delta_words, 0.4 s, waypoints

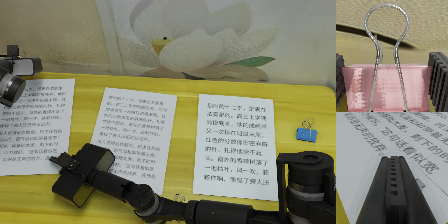R -281 924 433, -80 38 47, 50 -1 86, 0. L -412 899 725, -3 74 67, 100 -1 6, 49. Camera 941, 0 85 53, 100 0 0

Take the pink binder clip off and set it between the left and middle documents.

R right 12 up 25 near 4 cw 1 open 40 L right 9 up 21 near 26 tipaway 0 close 43
